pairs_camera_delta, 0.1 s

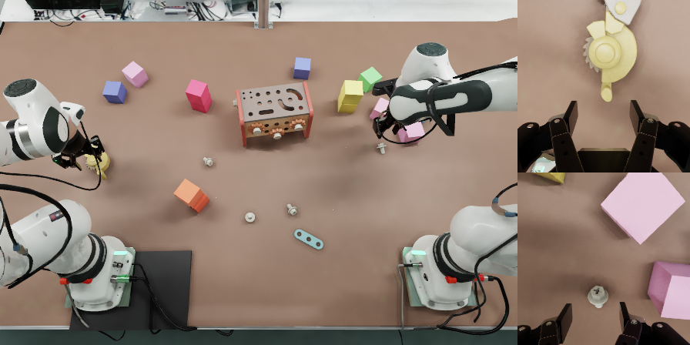R 445 -135 1069, 4 49 87, 97 -25 9, 57. L -553 -31 1008, -4 46 89, 86 -44 26, 63. Camera 1040, 0 -35 -94

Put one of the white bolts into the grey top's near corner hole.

R: position x=-1 y=+7 z=+16 rotation rx=+0.1 ry=+0.1 rz=+0.0 grip=-1 | L: position x=+0 y=+0 z=+0 grip=-1
